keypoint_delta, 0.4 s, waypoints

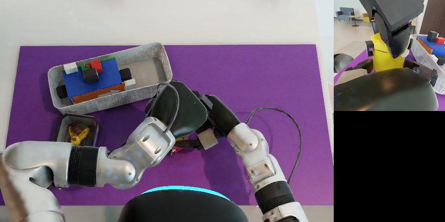R 2 784 277, -96 13 -24, -24 -5 97, 54, tips -32 51 137, -33 114 128, -56 41 57. L 8 734 271, -13 97 22, 79 -3 61, 55, tips 7 51 133, 7 116 137, 44 42 57. Camera 855, -1 93 37, 100 1 0

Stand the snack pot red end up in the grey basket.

R500501499490499542511504456 L498506497468502472536499526t500500500i500500500m500500500
